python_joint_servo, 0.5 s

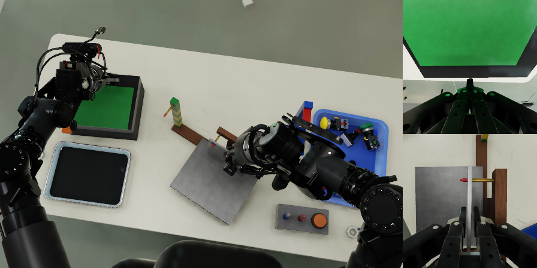R joints 115 -16 -34 87 114 -33 -13, 374 -29 196, 13 33 -93, 91 -42 -2, 13. L joints -75 33 1 -45 61 -39 16, 560 356 144, 50 4 -86, -6 100 1, 0. Camera 105 3 1154, 31 5 -95, 15 -99 0
right.servo_j([2.014, -0.272, -0.593, 1.510, 1.997, -0.576, -0.219])
right.gripper.move(0.013)
left.servo_j([-1.311, 0.573, 0.025, -0.781, 1.066, -0.677, 0.287])
left.gripper.move(0.000)

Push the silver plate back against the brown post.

right.servo_j([2.034, -0.243, -0.664, 1.465, 1.999, -0.535, -0.287])
right.gripper.move(0.012)
